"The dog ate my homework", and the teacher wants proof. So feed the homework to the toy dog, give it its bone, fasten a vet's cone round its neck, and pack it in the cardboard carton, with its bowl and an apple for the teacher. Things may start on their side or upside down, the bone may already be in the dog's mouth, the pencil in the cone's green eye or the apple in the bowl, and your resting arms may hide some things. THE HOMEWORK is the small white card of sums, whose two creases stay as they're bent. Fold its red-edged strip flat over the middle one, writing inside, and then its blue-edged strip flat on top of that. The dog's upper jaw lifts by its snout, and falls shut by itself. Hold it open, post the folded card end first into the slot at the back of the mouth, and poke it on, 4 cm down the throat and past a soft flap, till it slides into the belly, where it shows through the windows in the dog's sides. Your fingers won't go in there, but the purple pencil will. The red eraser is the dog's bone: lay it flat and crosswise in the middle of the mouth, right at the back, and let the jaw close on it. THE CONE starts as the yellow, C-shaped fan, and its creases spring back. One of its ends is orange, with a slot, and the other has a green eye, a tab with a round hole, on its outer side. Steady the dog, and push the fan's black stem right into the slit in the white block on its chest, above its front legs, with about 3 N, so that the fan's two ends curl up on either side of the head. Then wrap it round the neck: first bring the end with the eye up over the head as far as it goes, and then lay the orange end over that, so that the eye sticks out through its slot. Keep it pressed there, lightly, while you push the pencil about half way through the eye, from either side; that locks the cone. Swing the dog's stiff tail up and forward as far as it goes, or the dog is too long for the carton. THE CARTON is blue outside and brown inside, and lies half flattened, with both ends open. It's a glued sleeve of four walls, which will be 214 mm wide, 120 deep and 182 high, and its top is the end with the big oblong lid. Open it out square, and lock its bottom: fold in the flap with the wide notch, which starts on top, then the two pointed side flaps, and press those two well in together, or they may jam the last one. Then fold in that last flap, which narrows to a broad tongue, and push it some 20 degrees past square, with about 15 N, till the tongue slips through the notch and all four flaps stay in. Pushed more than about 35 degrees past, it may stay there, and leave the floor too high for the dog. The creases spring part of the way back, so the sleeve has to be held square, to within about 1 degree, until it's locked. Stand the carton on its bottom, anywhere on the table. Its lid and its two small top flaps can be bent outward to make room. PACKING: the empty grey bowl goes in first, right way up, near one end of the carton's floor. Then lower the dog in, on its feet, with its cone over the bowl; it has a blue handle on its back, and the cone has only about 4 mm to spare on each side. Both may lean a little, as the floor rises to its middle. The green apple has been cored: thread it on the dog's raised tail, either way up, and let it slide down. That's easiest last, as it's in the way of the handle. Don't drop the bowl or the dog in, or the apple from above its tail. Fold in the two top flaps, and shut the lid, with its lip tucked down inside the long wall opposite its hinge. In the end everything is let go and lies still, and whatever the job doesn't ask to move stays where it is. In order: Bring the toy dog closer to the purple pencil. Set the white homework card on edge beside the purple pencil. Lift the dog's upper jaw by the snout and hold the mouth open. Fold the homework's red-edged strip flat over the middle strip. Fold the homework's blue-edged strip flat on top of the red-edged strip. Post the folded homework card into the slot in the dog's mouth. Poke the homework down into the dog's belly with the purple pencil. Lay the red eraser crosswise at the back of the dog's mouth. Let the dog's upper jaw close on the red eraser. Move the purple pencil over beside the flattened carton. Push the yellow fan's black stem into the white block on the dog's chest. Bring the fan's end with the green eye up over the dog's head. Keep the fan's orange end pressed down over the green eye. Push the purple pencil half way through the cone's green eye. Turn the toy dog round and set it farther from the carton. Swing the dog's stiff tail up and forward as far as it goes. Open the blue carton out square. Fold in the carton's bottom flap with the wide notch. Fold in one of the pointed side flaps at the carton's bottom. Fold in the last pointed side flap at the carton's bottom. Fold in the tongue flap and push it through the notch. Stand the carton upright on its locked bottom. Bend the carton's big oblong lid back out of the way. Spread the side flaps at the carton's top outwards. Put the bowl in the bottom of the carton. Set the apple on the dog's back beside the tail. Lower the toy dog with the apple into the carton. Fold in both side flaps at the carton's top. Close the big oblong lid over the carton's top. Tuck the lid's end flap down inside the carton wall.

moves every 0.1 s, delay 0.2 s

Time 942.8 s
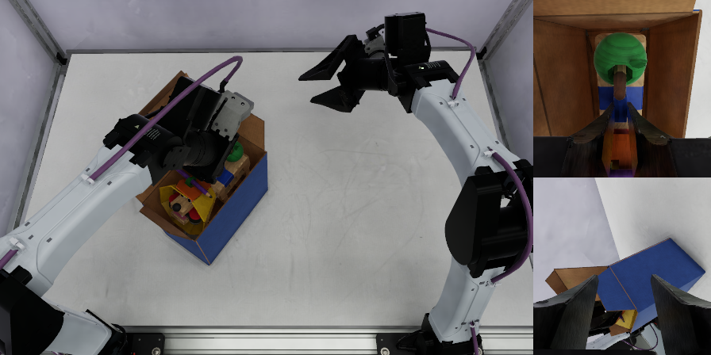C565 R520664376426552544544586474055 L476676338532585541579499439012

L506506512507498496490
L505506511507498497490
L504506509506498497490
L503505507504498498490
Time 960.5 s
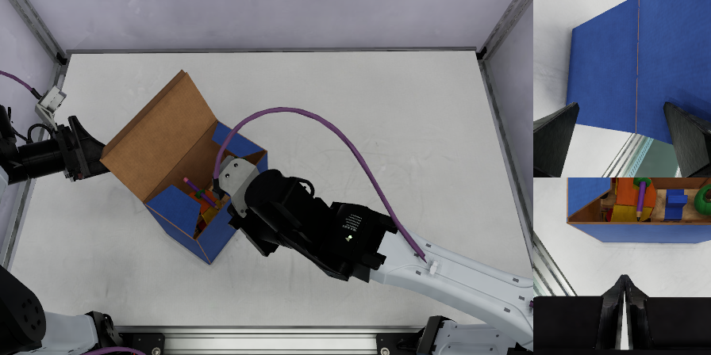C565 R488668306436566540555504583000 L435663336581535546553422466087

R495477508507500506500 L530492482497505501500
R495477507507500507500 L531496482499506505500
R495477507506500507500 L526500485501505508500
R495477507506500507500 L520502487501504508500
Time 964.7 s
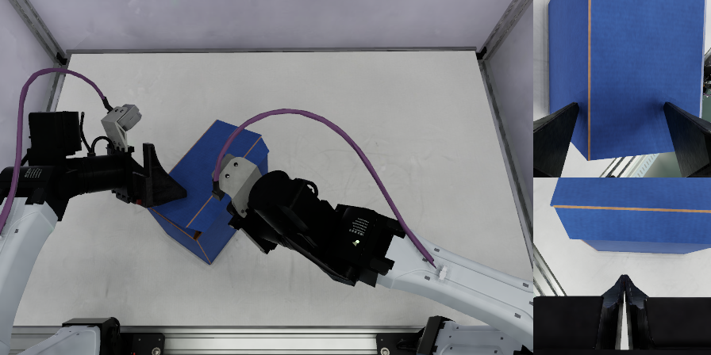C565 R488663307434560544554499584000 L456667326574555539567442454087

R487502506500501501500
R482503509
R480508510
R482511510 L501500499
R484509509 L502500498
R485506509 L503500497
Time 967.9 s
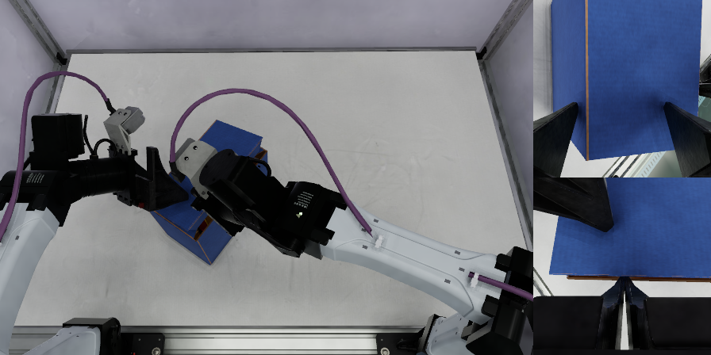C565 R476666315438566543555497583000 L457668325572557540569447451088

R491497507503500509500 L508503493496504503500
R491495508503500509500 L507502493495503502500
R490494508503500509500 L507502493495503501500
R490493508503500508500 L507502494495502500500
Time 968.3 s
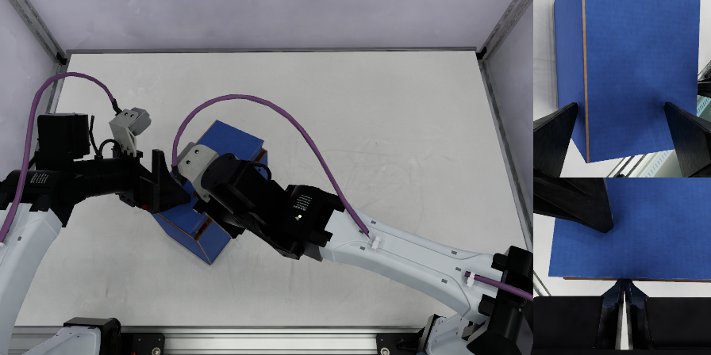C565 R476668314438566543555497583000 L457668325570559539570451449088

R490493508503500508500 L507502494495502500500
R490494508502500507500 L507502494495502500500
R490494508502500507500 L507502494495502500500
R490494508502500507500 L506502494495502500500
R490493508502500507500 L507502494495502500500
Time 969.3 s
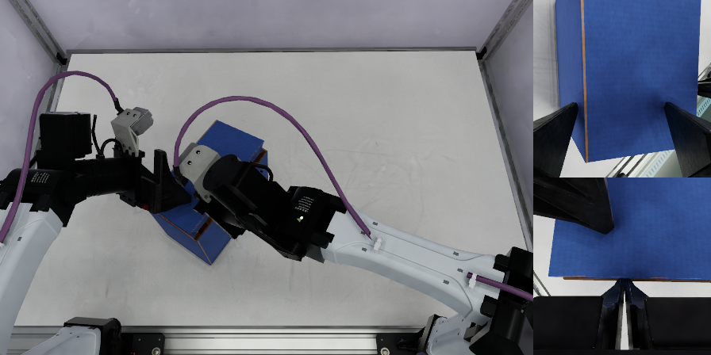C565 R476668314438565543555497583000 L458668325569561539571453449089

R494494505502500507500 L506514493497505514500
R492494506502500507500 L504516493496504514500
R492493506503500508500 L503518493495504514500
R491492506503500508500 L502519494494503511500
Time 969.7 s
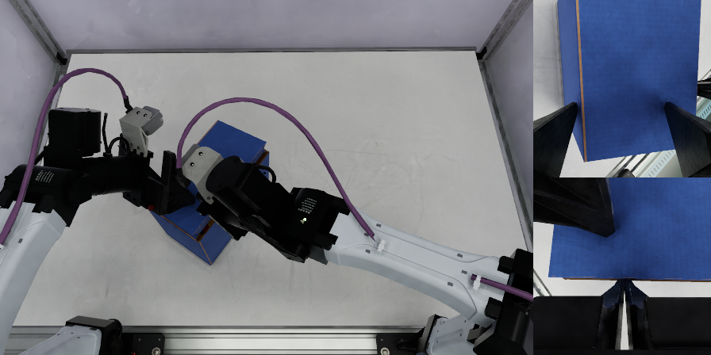C565 R477669314438566543555497583000 L459667324565566539574460446089

R491491507503500508500 L502514494494502506500
R490490507503500508500 L501511494493501503500
R490490507503500508500 L501511494493500502500
R490490507503500508500 L501511494493500502500
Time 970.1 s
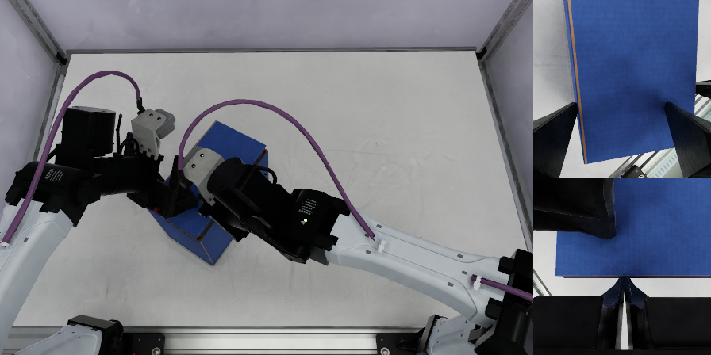C565 R478669313438566543555497583000 L460669324560570539575467443089

R490490507503500508500 L501511494493500502500
R490490507503500508500 L501511494493500502500
R490490507503500508500 L501511494493500502500
R490490507503500508500 L501511494493500502500
R490490507503500507500 L501511494493500502500
R490490507503500507500 L501511494493500502500
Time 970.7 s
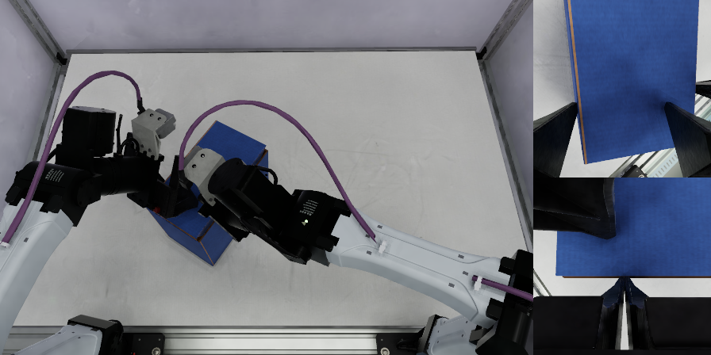C565 R478669313438565543555497583000 L460669324559570539576468443089

R497490502503500507500 L500509495493500504500
R504489497503500507500 L499508496493499507500
R514489490504500508500 L497507498494500510500
R524489486504501509500 L494505499495500512500
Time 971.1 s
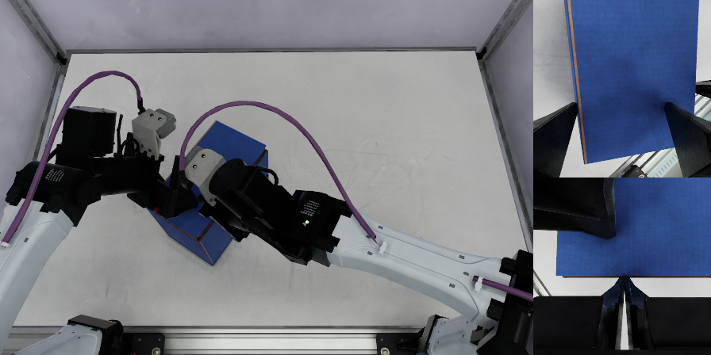C565 R478669313437564543555497583000 L460669324559571539576468443089

R535498480505500510500 L493505500496500512500
R540506477506500511500 L492505501497499513500
R530510482505500508500 L492503502498499511500
R525509485505500508500 L493503504499498510500
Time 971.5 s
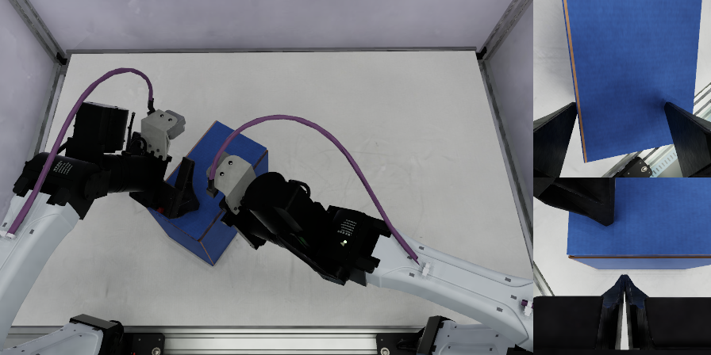C565 R485665309430553547555499583000 L460671323553577535577473442089

R520507489506500508500 L494503504500498509500
R522513487505500506500 L494504505500498509500
R517512490503500503500 L494505505499498508500
R513508492503500503500 L494507505499498507500
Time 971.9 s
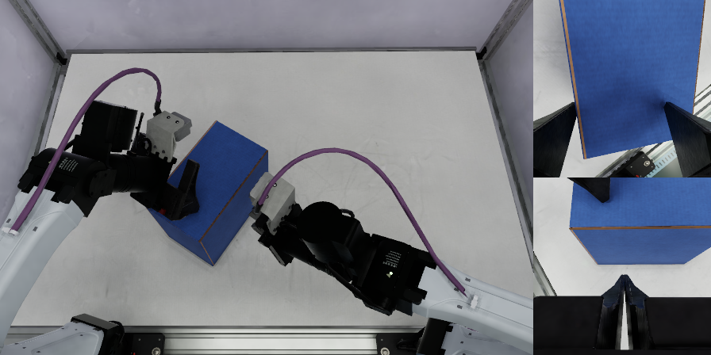C565 R494665305424541551555500583000 L460671323549580534578478442089

R511511493502500501500 L494509505499498507500
R513517492501500499500 L494510504499498507500
R512516492501500499500 L494511504499498507500
R510515493 L494512504499498507500
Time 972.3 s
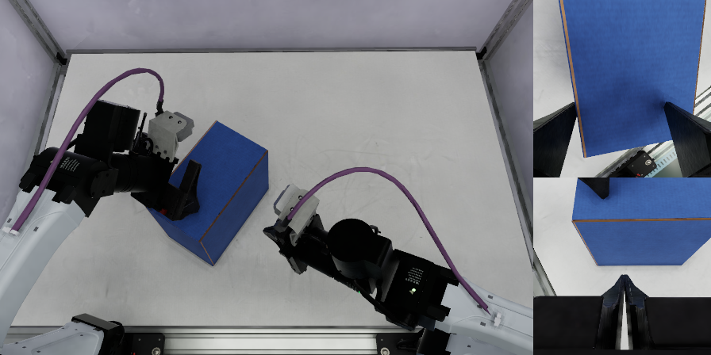C565 R498664303421532553556500583000 L460671323547581534578479441088

R509517493500500498500 L494512504498498507500
R510518494500500497500 L494513504498498506500
R510519493500500497500 L494514504498498506500
R508518494499500496500 L494515504498498506500
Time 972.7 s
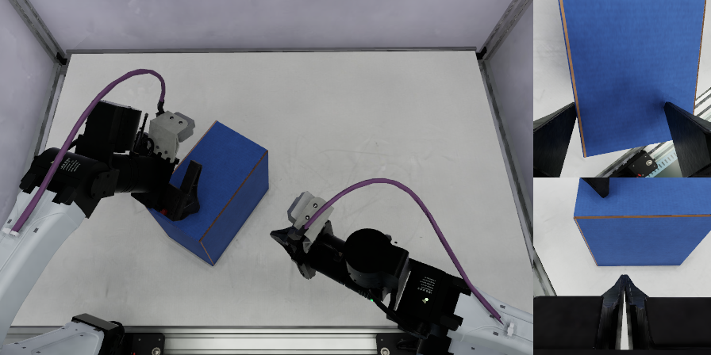C565 R501663301420527554556500583000 L460671323547581535578480441088

R505518496498500496500 L494515504498498506500
R502518497498500495500 L494515504498498506500
R502520498497500494500 L494515504498498506500
R502521498497500494500 L494515504498498506500
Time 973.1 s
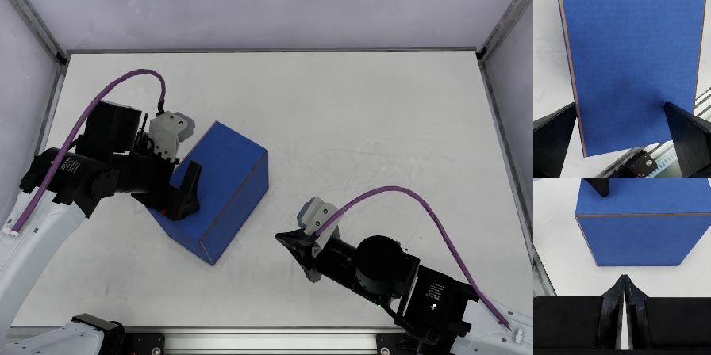C565 R503663300419523554556500583000 L460671323547581535578480441088

R502521498497500494500 L494515504498498506500
R502521497497500493500 L494515504498498506500
R502521497497500493500 L494515504498498506500
R502521497497500493500 L494515504498498506500
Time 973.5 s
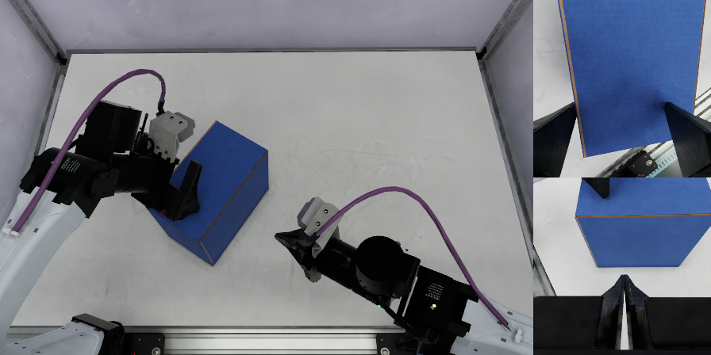C565 R503662300419523554556500583000 L460671323547581535578480441088

R502521497497500493500 L494514504498498506500
R503521498497500493500 L494515504498498506500
R503521498497500493500 L494515504498498506500
R502521497497500493500 L494514504498498506500
R502521497497500493500 L494514504498498506500
R502521498497500493500 L494514504498498506500
R503521498497500493500 L494515504498498506500
R502521498497500493500 L494515504498498506500
R502521498497500493500 L494515504498498506500
R503521498497500493500 L494515504498498506500
R502521498497500493500 L494515504498498506500
R502521498497500493500 L494515504498498506500
R502521497496500493500 L494514504498498506500
R503521498496500493500 L494514504498498506500
R502521498497500493500 L494515504498498506500
R502521498497500493500 L494515504498498506500
R502521498496500493500 L494514504498498506500
R504516496496500493540 L490504506498498506500
R506511495496500493540 L486493507498498506500
R506511495496500493540 L479480508498498506500
R505511496497500494540 L473468509499498505500
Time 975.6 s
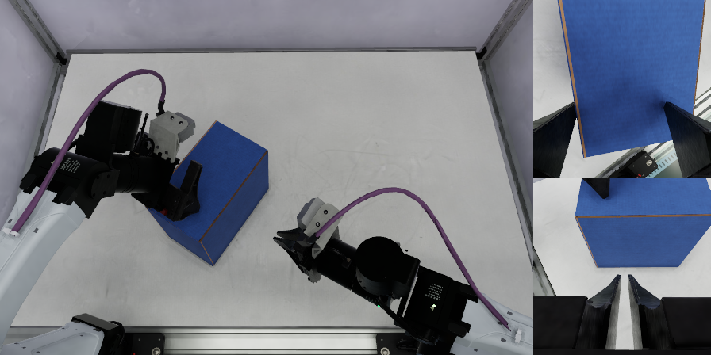C565 R503663300419523554556500583023 L460671323547582534578480441088

R503511497497500494540 L475466512502497503500
R502512497497500494531 L473463513504498501500
R502513497497500494510 L475467510503499501500
R502513497497500494505 L474468511
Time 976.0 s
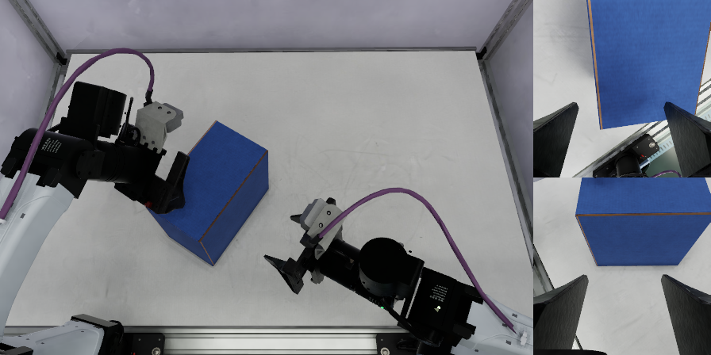C565 R504662300419523554556500583080 L454665323542585532580482442088

R502513498497500494500 L482474510503500499500
R502513498497500494500 L485477509503500498500
R502513498497500494500 L487480509503501498500
R502513498497500494500 L487479511504500498500
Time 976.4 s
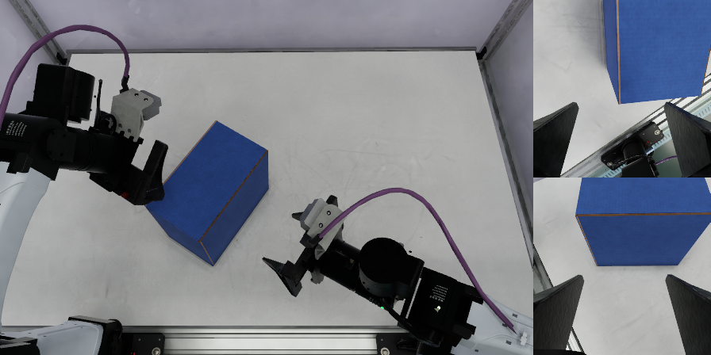C565 R504662300419523554556500583086 L446658323540586531581483443088

R502513497497500494500 L488479512505500498500
R502512498497500494500 L491481511505500498500
R501510498497500495500 L492482511505499498500
R500507499498500496500 L492483512505499498500
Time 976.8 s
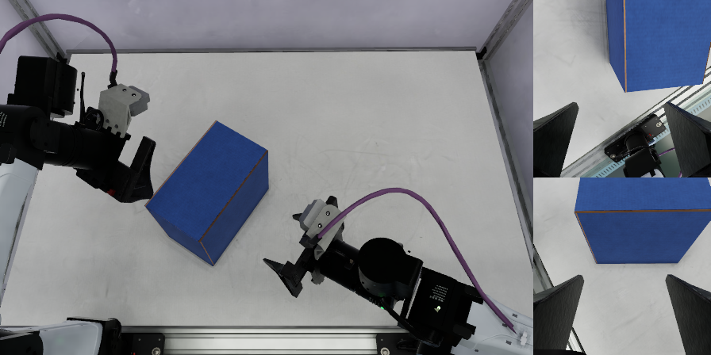C565 R504663299420525554556499583086 L443655323540587530580482443088

R500505499498500497500 L492483513505499498500
R500505500 L492483513505498498500
R500505500 L494486513505498498500
R499504499 L496488512505498498500
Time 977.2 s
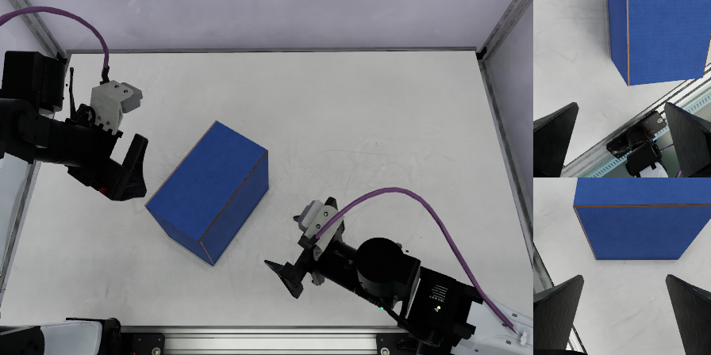C565 R504664299420527554556499583086 L441653323541587529580482442088

R499504499 L497489512505499499500
R499504500 L498489513506499499500
R499504500 L498489513506498498500
R499504500 L498489514506498498500
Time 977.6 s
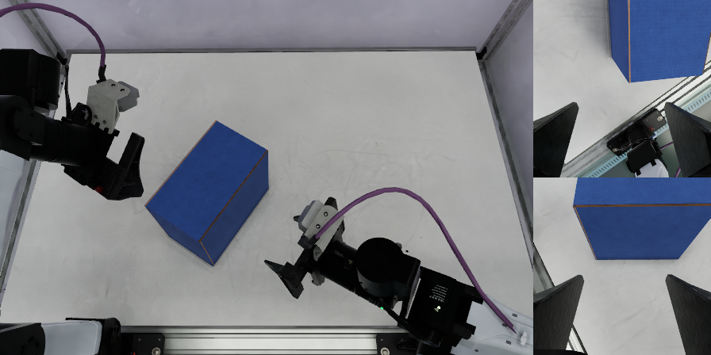C565 R505664299420527554556499583086 L440652323541587529579482442088

R499504499 L498489514506498498500
R500504499 L498489514506498498500
R500503499 L498489514506498498500
R500503499 L498489514506498498500
R500503499 L498491512506498499500
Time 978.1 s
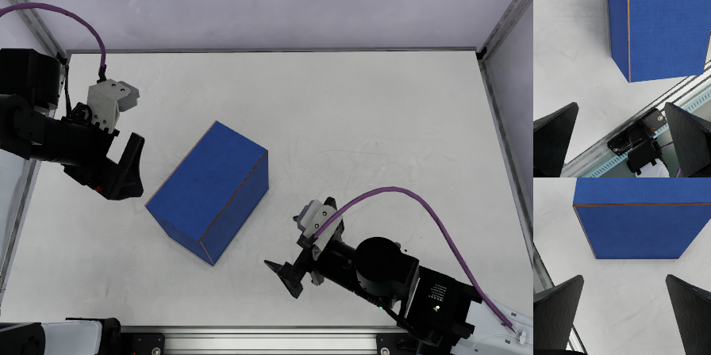C565 R504665299420528554556499583086 L440652323541586529579482442088

R500502500 L499494509504499499500
R500502499 L500496507503499500500
R500502499 L500497507503499500500
R500502499 L500497506
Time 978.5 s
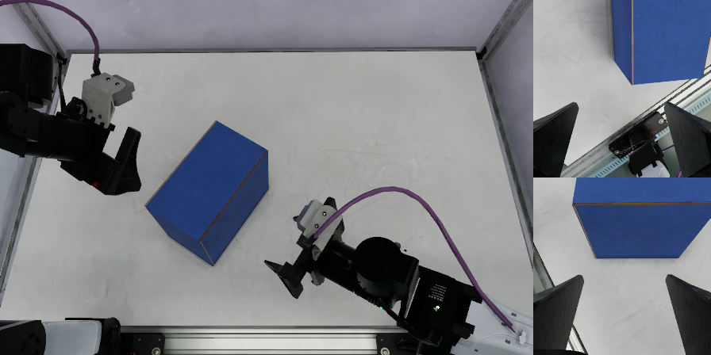C565 R504665299420528554556499583086 L440650325541585531580482442088

R499502499 L500498506
R499502500 L500498506
R499502500 L500498506
R500502500 L500498506
L500498506
L500498505
L500498504
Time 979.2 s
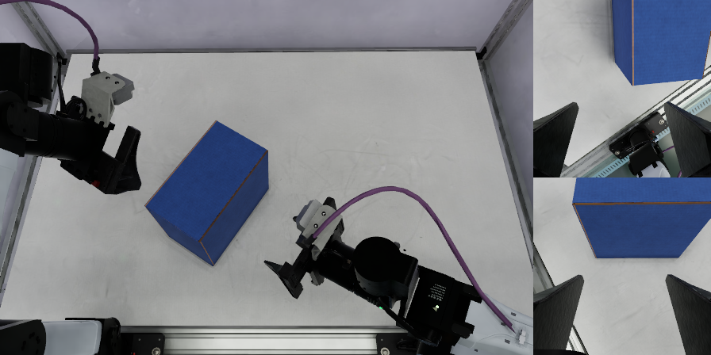C565 R504665299420528554556499583086 L440650325541585532580483442088

L500499502
hold
hold
hold
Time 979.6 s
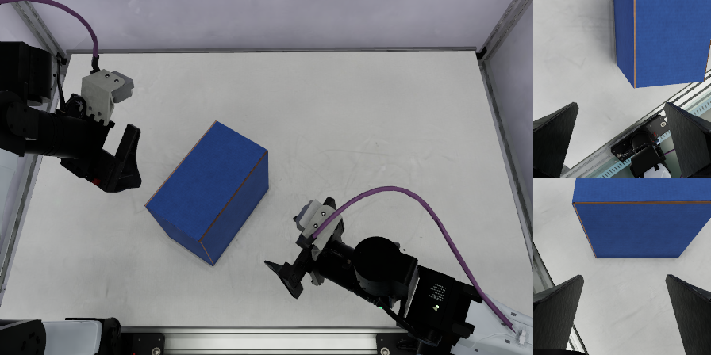C565 R504665299421529553556499583086 L440650326542585533580484442088

hold
hold
hold
hold
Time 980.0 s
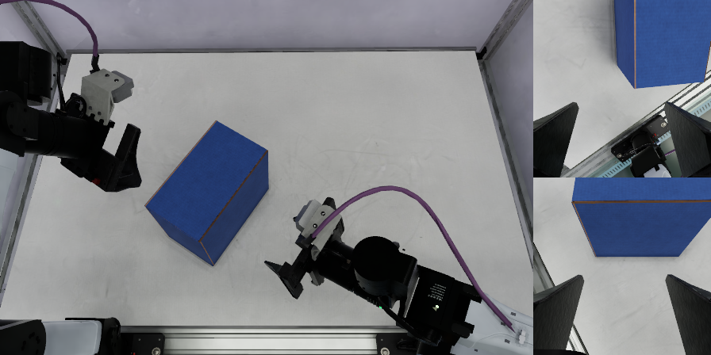C565 R504665299421529553556499583086 L440649326542585534580484442088

hold
hold
hold
hold
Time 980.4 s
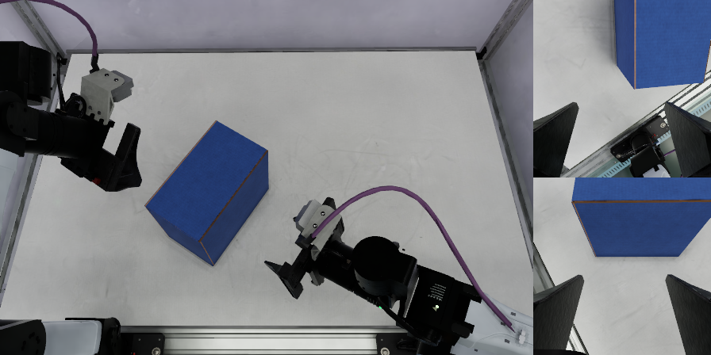C565 R504665299421529553556499583086 L440649326542585534580484442088

hold
hold
hold
hold
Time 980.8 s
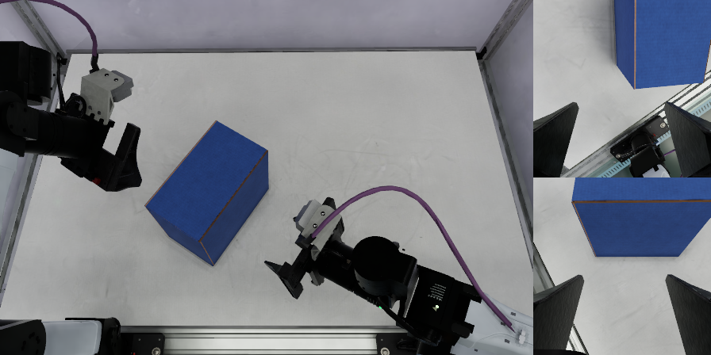C565 R504665299421529553556499583086 L440649326541585534580484443088

done
